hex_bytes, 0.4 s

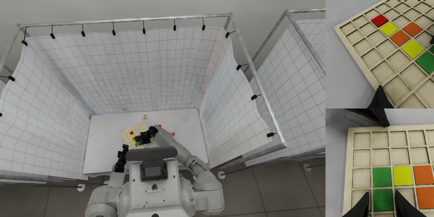R -190 1335 347, -59 76 -27, -42 -1 91, 32. L -291 1336 301, 7 62 78, 98 11 -17, 0. Camera 1355, 0 90 45, 100 0 0

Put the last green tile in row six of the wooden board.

8567E46FB72384592E801800800800800800800FFF
